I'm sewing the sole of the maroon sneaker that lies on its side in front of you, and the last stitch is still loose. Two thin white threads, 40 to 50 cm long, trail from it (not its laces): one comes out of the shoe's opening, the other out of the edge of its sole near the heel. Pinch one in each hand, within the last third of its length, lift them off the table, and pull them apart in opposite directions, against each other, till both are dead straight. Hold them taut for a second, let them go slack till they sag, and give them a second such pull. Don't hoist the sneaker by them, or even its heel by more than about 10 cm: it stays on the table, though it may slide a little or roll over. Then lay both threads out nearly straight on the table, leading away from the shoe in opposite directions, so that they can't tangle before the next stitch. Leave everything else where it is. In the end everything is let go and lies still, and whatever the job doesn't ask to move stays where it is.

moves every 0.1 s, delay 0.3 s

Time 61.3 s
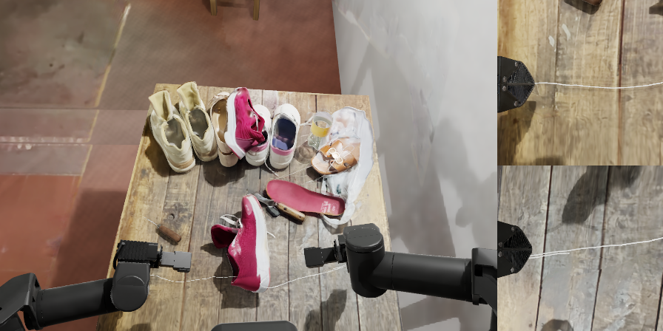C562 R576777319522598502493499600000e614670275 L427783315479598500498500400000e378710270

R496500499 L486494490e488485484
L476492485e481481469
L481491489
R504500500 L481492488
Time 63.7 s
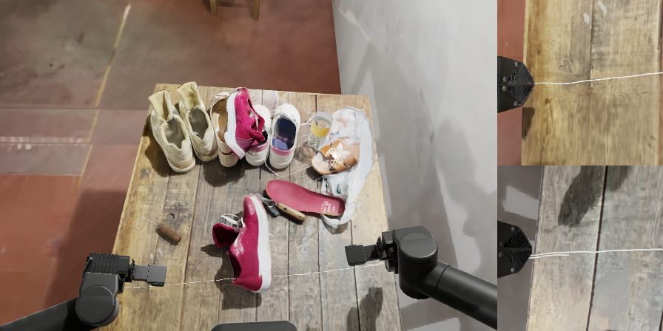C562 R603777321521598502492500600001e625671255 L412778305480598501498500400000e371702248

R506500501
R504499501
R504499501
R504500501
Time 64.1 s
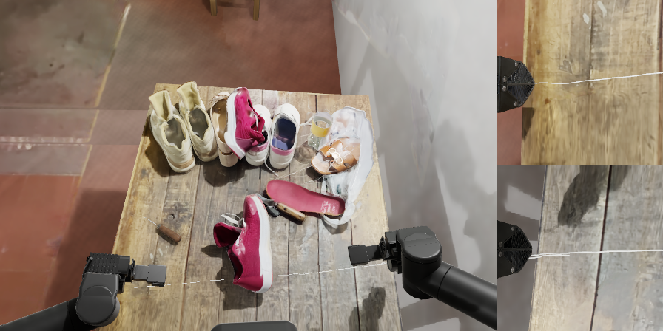C562 R604777321521598502492500600001e625671254 L412778305480598501498500400000e371702248

R503500501
R502500501
R502500501
R502500501
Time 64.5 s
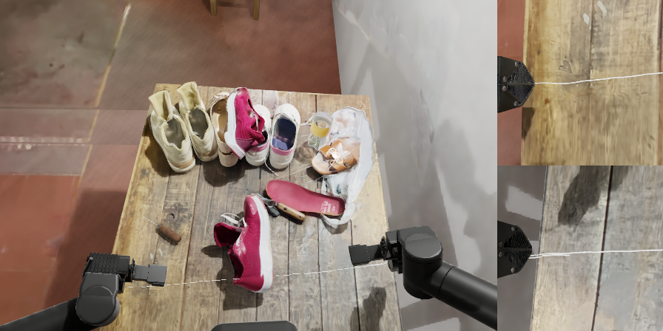C562 R604777321521598502492500600001e625671254 L412778305480598501498500400000e371702248

R502499501
R503499501
R503499501
R502500501
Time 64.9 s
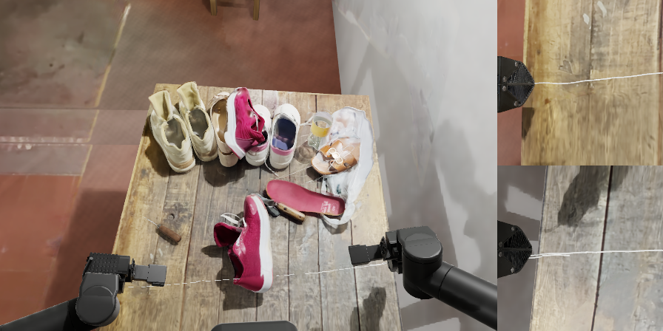C562 R604777321521598502492500600001e625671254 L412778305480598501498500400000e371702248

R502500501
R502500501
R502499501
R503499501
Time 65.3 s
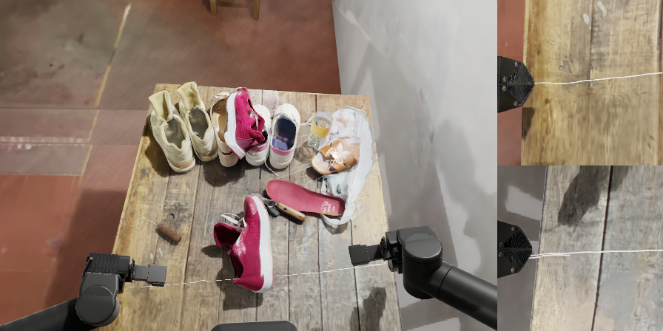C562 R604777321521598502492500600001e625671254 L412778305480598501498500400000e371702248

R503499501
R502500500
hold
hold
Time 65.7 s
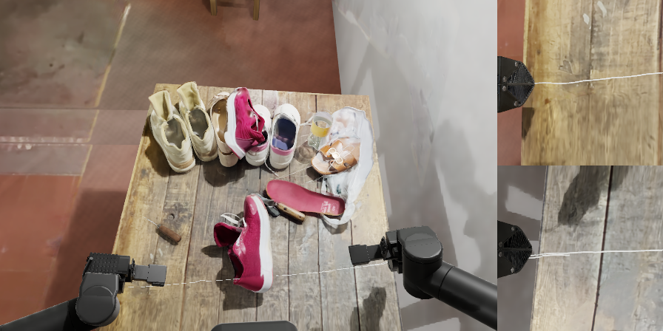C562 R604777321521598502492500600001e625671254 L412778305480598501498500400000e371702248

hold
R493500499500501501500 L502500500500494500500
R484500498 L504500500500489500500
R469505495500501503500 L505503500500493498500
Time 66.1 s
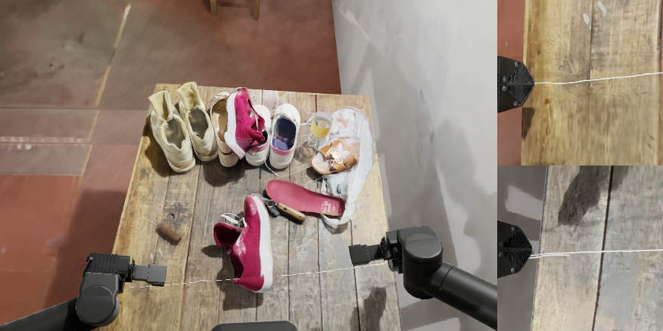C562 R604777321521598502492500600001e625671254 L412778305480598501498500400000e371703249

R458511490500502504500 L505505499500498496500
R454519485500503507500 L505511499500500494500
R453525483499504509500 L506518499500501492500
R460529482499505509500 L506523499500500492500
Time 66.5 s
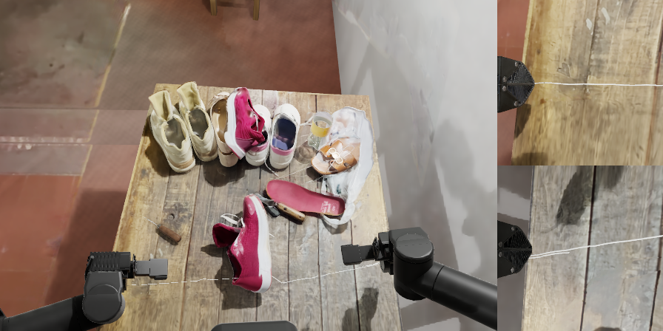C562 R595778319518598502496498600001e624673258 L413779306482598499508501400000e371703251

R466529484499505509500 L507525499500500492500
R476526485499504508500 L507524498499501493500
R484521489499503506500 L505522498499500495500
R490516492499502504500 L503517498499500497500
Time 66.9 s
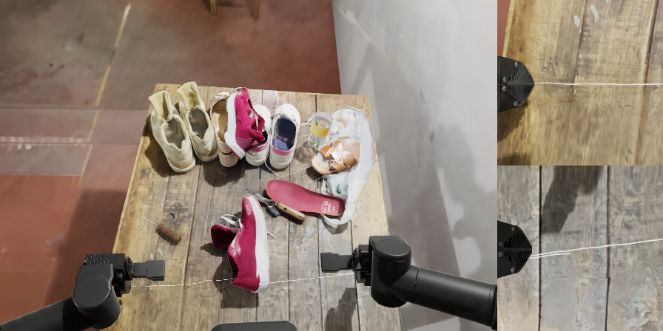C562 R579789313507600502504498600001e624680264 L416787306494600501508502400000e371702248

R494515490498502503500 L503513497
R496509493 L503509497499500499500
R497505496 L503507497
R497503498 L501505498
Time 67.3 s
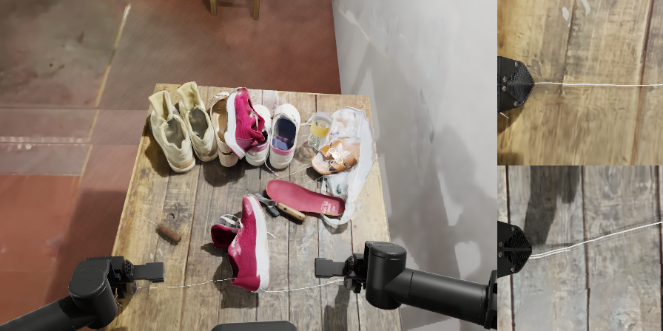C562 R575796310501600501508499600000e625685265 L417794306499600501508501400000e370703247

R497501498 L501503497
R497500498 L502502497
R497500498 L502501497
R497500498 L502501497
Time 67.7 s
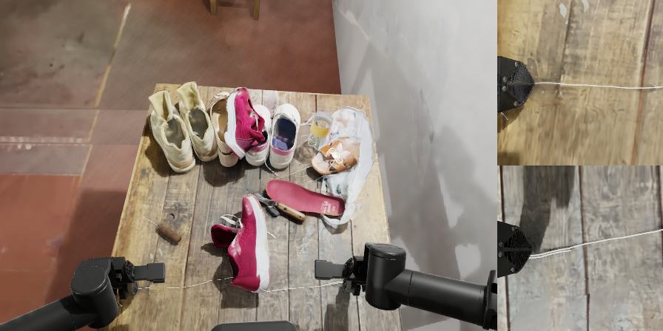C562 R575797310501600501508499600000e625686265 L417795306499600501508501400000e371703248

R498500499 L502502498
L501501498
hold
hold
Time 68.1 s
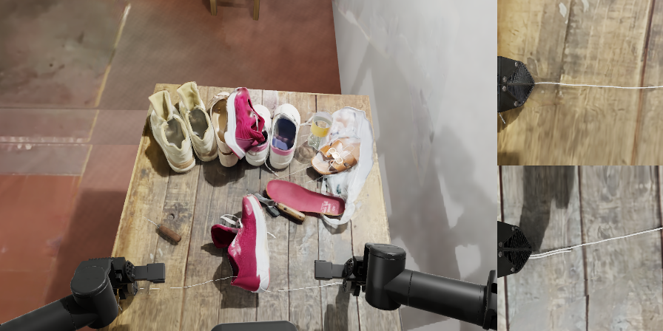C562 R575797310500600501508499600000e625686265 L418796306499600500508500400000e371703248

R500500500500500500526 L500500500500501499526
R500500500500500500526 L500500500500501499526
R500499500500500500521 L499499500500499500520
R500498500500500500508 L500498500500500500508
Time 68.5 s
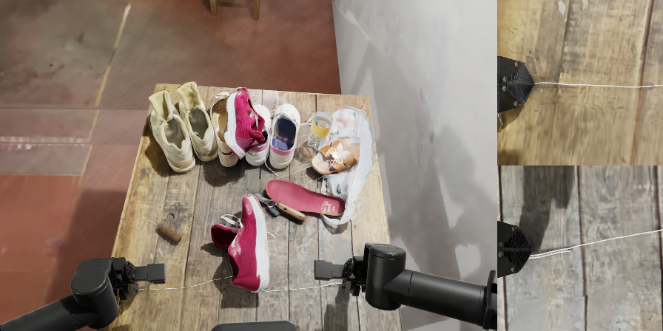C562 R575797310500600501508499600005e625686265 L418796306500600500507500400005e371703248

R500493500 L501492501
R500488500 L500487502
R501475502500500500529 L500474503502500500529
R501464502501500500529 L501464502501500500528
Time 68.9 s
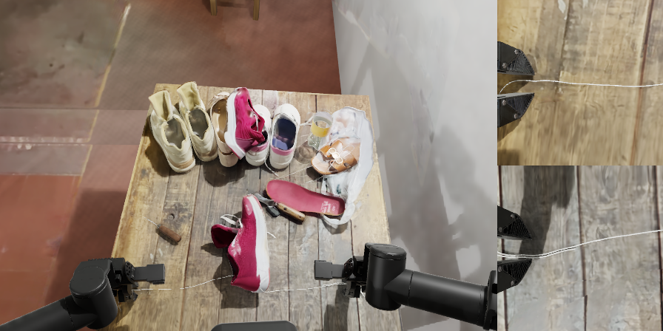C562 R574796309500600500508500600026e625685264 L418795305500600499508499400025e370702247

R501454505502500500540 L501454504502500500540
R500449504501500500540 L500449505502500500540
R501454506502500499540 L499454505502500500540
R501461506503500499537 L499461506503500500538
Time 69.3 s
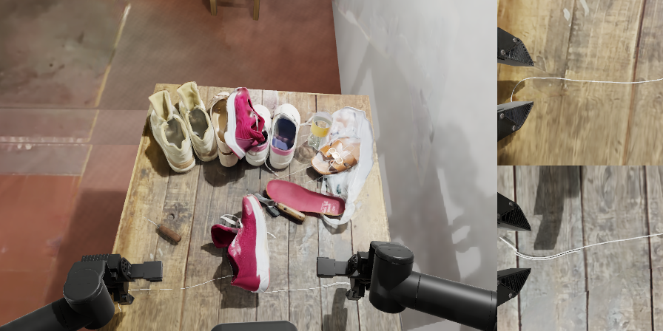C562 R574783308499600499507501600057e626682260 L418782304500600498508498400056e370701244

R500478504502501500524 L500478504502500500525
R500493503502501500513 L500492504502500500513
hold
hold
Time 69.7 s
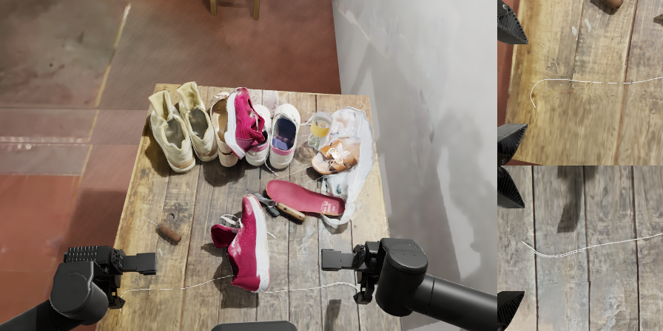C562 R574768310500600500508500600104e627679255 L418767305500600500508500400103e370699242

hold
hold
hold
hold
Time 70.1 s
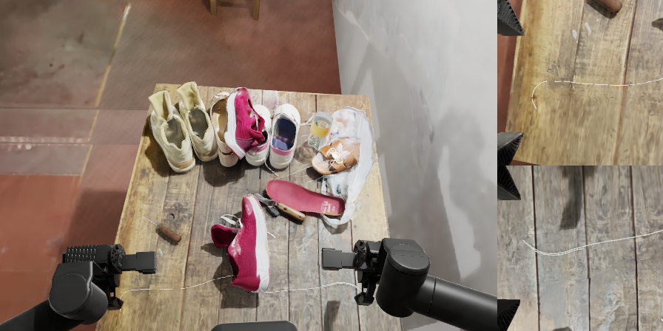C562 R574768310500600501508499600108e627679255 L418767305500600500508500400108e370699242

hold
hold
hold
hold
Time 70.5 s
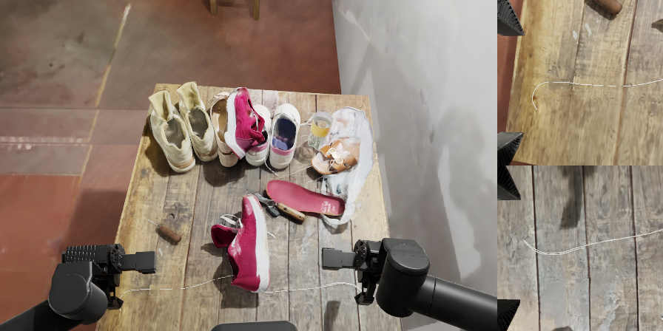C562 R574768310500600501508499600108e627679255 L418767306500600501508501400108e370699241

hold
hold
hold
hold
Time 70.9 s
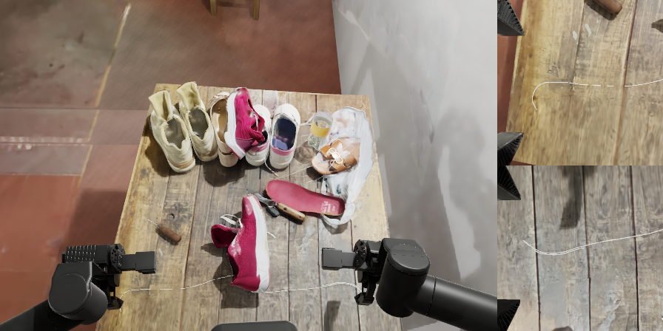C562 R574768310500600501508499600108e627679255 L418767306500600501508501400108e370699241

hold
hold
hold
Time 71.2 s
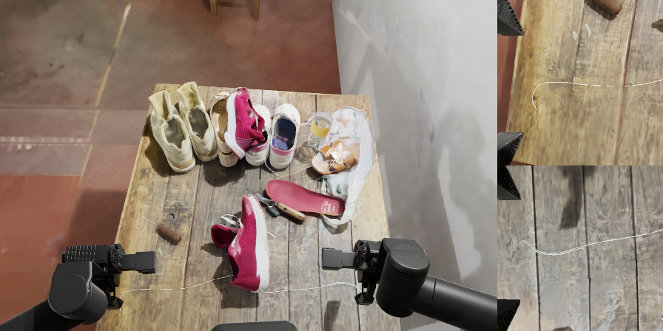C562 R574768310500600501508499600108e627679255 L418767306500600501508501400108e370699241

hold
hold
hold
hold
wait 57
done
